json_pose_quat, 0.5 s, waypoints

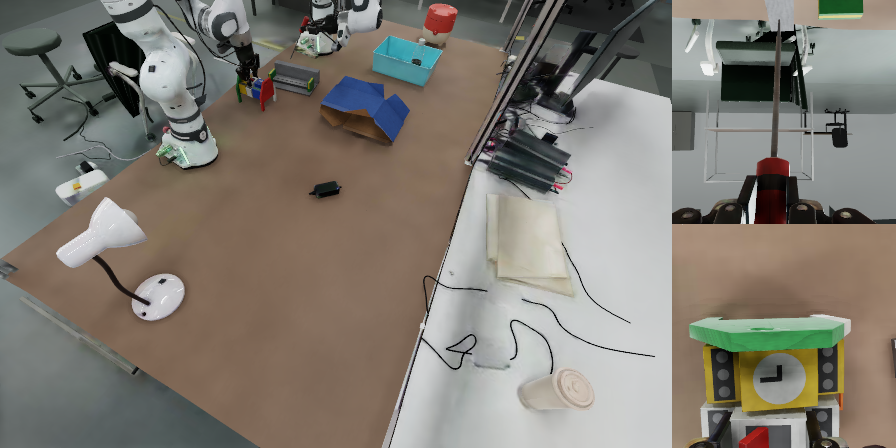R -32 -103 103, 1 13 -99, 2 99 13, 45. L 82 184 252, -95 -11 -29, 11 -99 0, 22. Camera 844 -1147 858, -21 55 -81, 90 44 6
{"right": {"position": [-0.032, -0.103, 0.103], "rotation": [0.002, 0.011, 0.998, 0.067], "gripper": 0.045}, "left": {"position": [0.082, 0.184, 0.252], "rotation": [0.032, 0.802, 0.046, -0.595], "gripper": 0.022}}

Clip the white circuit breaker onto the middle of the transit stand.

{"right": {"position": [-0.032, -0.092, 0.101], "rotation": [0.001, 0.008, 1.000, -0.005], "gripper": 0.005}, "left": {"gripper": 0.000}}
